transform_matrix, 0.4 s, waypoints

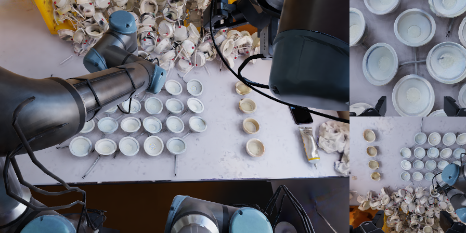R 350 -160 527, 45 1 -89, 0 100 1, 87. L 546 82 53, 0 0 -100, -73 69 0, 88. Camera 1 3 861, 44 -10 -89, -5 -100 8
right matrix: -0.893 -0.001 0.449 0.350 0.003 1.000 0.010 -0.160 -0.449 0.010 -0.893 0.527; gripper: 0.087
left matrix: -0.688 -0.725 0.000 0.546 -0.725 0.688 0.000 0.082 0.000 0.000 -1.000 0.053; gripper: 0.088

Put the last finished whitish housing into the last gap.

right matrix: -0.893 -0.002 0.450 0.350 0.002 1.000 0.009 -0.160 -0.450 0.009 -0.893 0.527
left matrix: -0.938 -0.348 -0.001 0.529 -0.348 0.938 0.001 0.244 0.001 0.001 -1.000 0.089
